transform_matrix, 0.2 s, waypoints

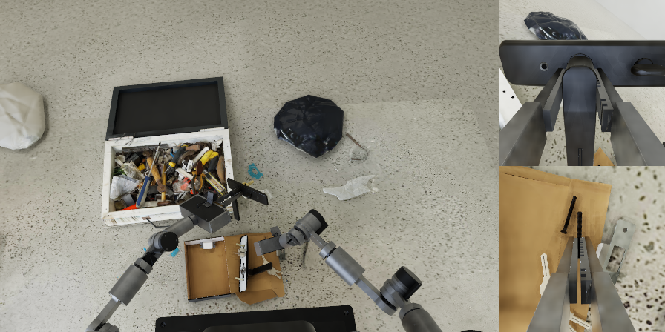R 422 -76 41, 22 16 -96, 25 -96 -11, 2. L 562 38 183, 59 -75 -31, -58 -66 48, 22. Camera 15 8 1428, 46 -1 -89, -5 -100 -1
right matrix: 0.944 0.248 0.219 0.422 0.216 -0.963 0.161 -0.076 0.251 -0.105 -0.962 0.041; gripper: 0.002
left matrix: 0.557 -0.584 0.590 0.562 0.101 -0.658 -0.746 0.038 0.824 0.475 -0.307 0.183; gripper: 0.022

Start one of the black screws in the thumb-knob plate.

right matrix: 0.949 0.222 0.223 0.424 0.188 -0.969 0.163 -0.075 0.252 -0.113 -0.961 0.043; gripper: 0.000
left matrix: 0.557 -0.584 0.590 0.562 0.102 -0.657 -0.747 0.038 0.824 0.476 -0.306 0.183; gripper: 0.000
